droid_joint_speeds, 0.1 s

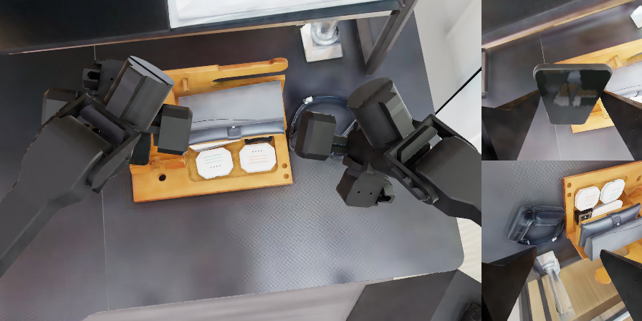R joints -17 84 61 -33 1 -134, 326 -206 148, 49 29 -82, 16 90 41, 84. L joints 15 120 118 -62 -23 -22, 394 91 203, 56 -1 -83, -26 -95 -16, 75. Camera 100 -26 961, 25 -4 -97, -17 -99 0

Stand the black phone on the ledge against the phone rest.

[0.00, 0.00, 0.00, 0.00, 0.00, 0.00, 0.02, 0.00, 0.14, 0.03, 0.23, -0.03, -0.70, 0.20]
